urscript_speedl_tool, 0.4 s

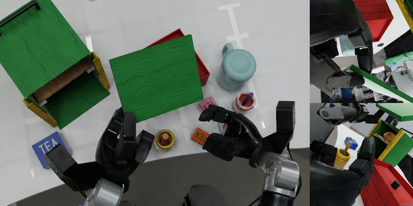R 104 794 145, -80 -60 -3, -36 44 82, 38, tips -9 64 130, -7 111 129, -47 46 60. L -42 719 155, 47 -57 67, 17 -69 -70, 8, tips 4 -77 124, 4 -91 131, -43 -44 60. Camera 951, 0 97 24, 100 0 0

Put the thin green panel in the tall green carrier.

speedl(in_tool([-0.015, 0.001, 0.002, 0.08, 0.34, 0.01]), a=5) # right
rq_move(165) # right
set_thumb([0.000, 0.000, 0.000]) # right
set_index([0.000, 0.000, 0.000]) # right
set_middle([0.000, 0.000, 0.000]) # right
speedl(in_tool([-0.028, -0.011, -0.025, -0.24, -0.05, 0.06]), a=5) # left
rq_move(255) # left
set_thumb([0.000, 0.000, 0.000]) # left
set_index([0.000, 0.000, 0.000]) # left
set_middle([0.000, 0.000, 0.000]) # left
